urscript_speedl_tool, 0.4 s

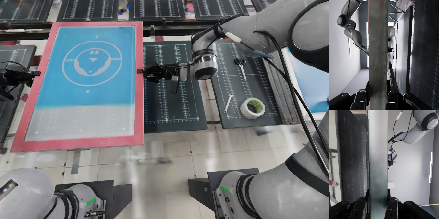R -92 570 431, -100 0 -9, 0 -100 1, 28. L -534 571 404, 100 0 8, 0 100 0, 28. Camera 703, 4 92 40, 100 -4 0

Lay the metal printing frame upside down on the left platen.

speedl(in_tool([-0.007, -0.001, 0.156, 0.78, 0.00, 0.00]), a=5) # right
rq_move(104) # right
speedl(in_tool([-0.010, 0.002, -0.109, -0.78, 0.00, 0.00]), a=5) # left
rq_move(104) # left
